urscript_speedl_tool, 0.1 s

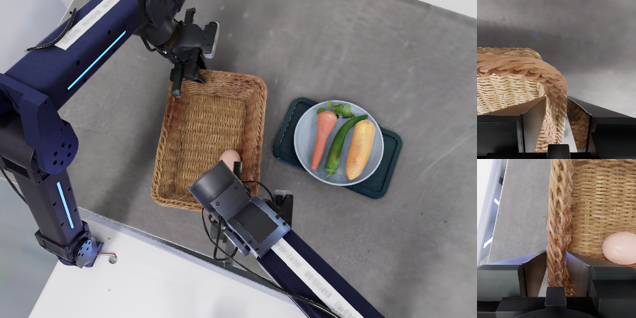R -29 656 67, -19 97 17, 10 -16 98, 20. L -79 659 344, 39 92 -7, 11 3 99, 19. Camera 776, -1 97 24, 100 1 0

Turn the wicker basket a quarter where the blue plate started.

speedl(in_tool([-0.139, -0.041, -0.034, 0.12, 0.09, -0.44]), a=5) # right
rq_move(255) # right
speedl(in_tool([-0.012, -0.082, 0.008, -0.19, 0.00, -0.42]), a=5) # left
rq_move(255) # left
